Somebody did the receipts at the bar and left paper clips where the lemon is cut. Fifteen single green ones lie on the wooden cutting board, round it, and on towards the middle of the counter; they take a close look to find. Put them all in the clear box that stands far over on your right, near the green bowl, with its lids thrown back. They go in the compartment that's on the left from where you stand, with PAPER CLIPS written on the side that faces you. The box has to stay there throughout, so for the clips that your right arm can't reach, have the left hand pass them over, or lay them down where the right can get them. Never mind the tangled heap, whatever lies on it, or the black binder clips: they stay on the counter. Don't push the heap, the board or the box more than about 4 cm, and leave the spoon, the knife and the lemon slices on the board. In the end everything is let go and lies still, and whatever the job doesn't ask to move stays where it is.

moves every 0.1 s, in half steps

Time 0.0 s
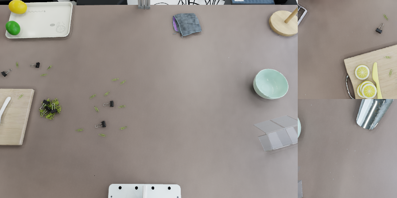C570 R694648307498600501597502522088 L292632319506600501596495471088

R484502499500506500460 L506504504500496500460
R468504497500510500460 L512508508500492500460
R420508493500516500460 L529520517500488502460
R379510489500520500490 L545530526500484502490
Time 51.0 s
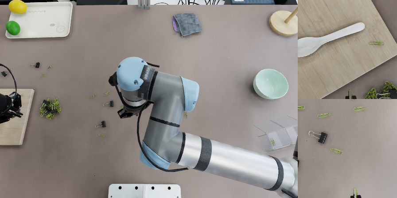C570 R493676298500600500587500549007 L381678295500600500554500584007

R736484452500514500500 L727500429500534500500
R734484452500514500500 L730502447500536500500
R734484452500514500500 L735502460500536500500
R734484454500514500500 L735502478500536498500
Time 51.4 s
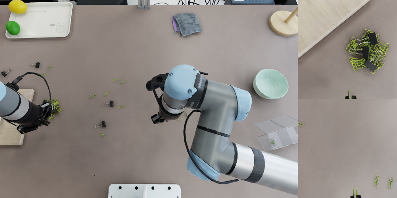C570 R521674292500600500590500544007 L408678289500600500566500575007

R732482455500514500500 L738502490500538498500
R732482455500514500500 L738502502500538500500
R732482455500514500500 L737502510500538500500
R730482453500514500500 L737502516500538500500
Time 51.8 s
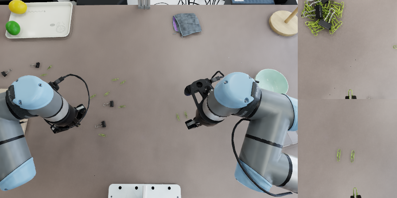C570 R549673287500600500592500539007 L437679289500600500577500564007

R730482453500514500500 L737502518500536500500
R730482453500512500500 L737502520500536500500
R730482453500512500500 L737502520500536500500
R730482453500512500500 L737502520500534500500
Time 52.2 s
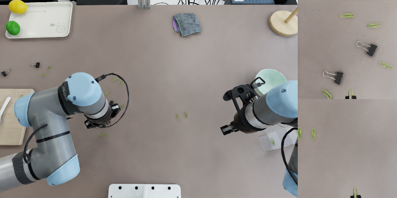C570 R577671281500600500594500534007 L465679291500600500586500551007

R730482453500512500500 L737502520500534500500
R730486453500512500500 L737502520500532500500
R728490453500510500500 L737504522500530500500
R700520458500510500500 L733516521500528500500
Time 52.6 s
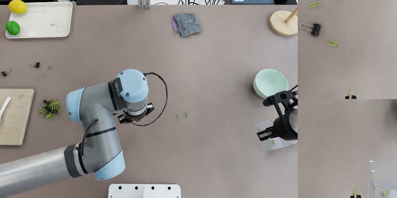C570 R604670276500600500596500529007 L494680294500600500592500539007

R671548465500508500500 L727530521500526500500
R621584475500506500500 L689556516500524500500
R579610483 L651578514500522500500
R546604490 L598578508500516500500
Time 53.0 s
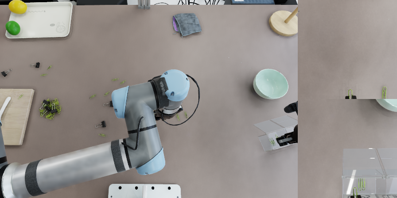C570 R621678273500600500596500527007 L517686296500600500596500529007

R524590493 L560572504500510500500
R510562498 L532552501
R504538498 L516532501
R502520500 L508518500
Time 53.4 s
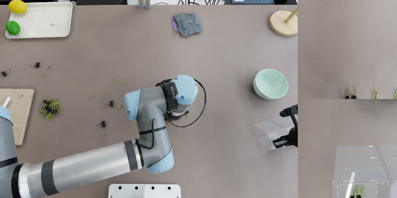C570 R623687272500600500596500526007 L522693296500600500597500526007

R500510500 L504508500
R500506500
hold
hold
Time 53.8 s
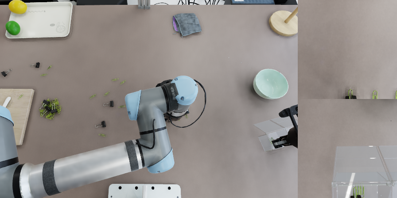C570 R623688272500600500596500526007 L523694296500600500597500526007

hold
hold
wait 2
R500496500500500500511 L500498500500500500511
R500496500500500500511 L500496500500500500511
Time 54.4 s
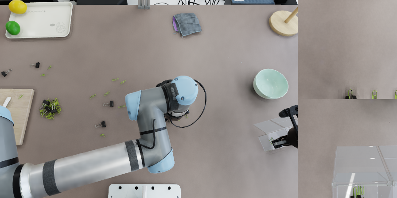C570 R623688272500600500596500526007 L523694296500600500597500526007

R500478500500500500511 L500484500500500500511
R500462500500500500511 L500470500500500500511
R498424500500502500500 L488438502500502500505
R494394502500506500500 L476410505500506500500
